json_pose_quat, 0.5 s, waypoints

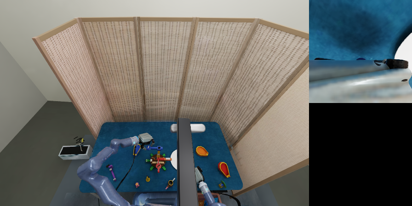R 337 -286 41, 33 -37 -87, 74 67 0, 21, tips -33 86 129, -31 129 131, -28 83 92, -42 84 79, -72 97 93. L 421 148 312, -44 -23 -87, 64 -76 -12, 36, tips 18 78 125, 15 136 127, 15 85 84, 29 85 71, 58 99 87. Camera -56 73 1302, 70 4 -72, 5 -100 0
{"right": {"position": [0.337, -0.286, 0.041], "rotation": [0.234, 0.392, 0.884, -0.104], "gripper": 0.021, "thumb": [-0.033, 0.086, 0.129], "index": [-0.031, 0.129, 0.131], "middle": [-0.028, 0.083, 0.092], "ring": [-0.042, 0.084, 0.079], "little": [-0.072, 0.097, 0.093]}, "left": {"position": [0.421, 0.148, 0.312], "rotation": [0.031, 0.903, 0.345, -0.254], "gripper": 0.036, "thumb": [0.018, 0.078, 0.125], "index": [0.015, 0.136, 0.127], "middle": [0.015, 0.085, 0.084], "ring": [0.029, 0.085, 0.071], "little": [0.058, 0.099, 0.087]}}

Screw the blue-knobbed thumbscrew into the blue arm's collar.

{"right": {"position": [0.337, -0.287, 0.041], "rotation": [0.237, 0.392, 0.883, -0.104], "gripper": 0.000, "thumb": [-0.033, 0.085, 0.129], "index": [-0.031, 0.129, 0.130]}, "left": {"position": [0.417, 0.148, 0.314], "rotation": [0.023, 0.898, 0.361, -0.251], "gripper": 0.000, "thumb": [0.018, 0.077, 0.126]}}
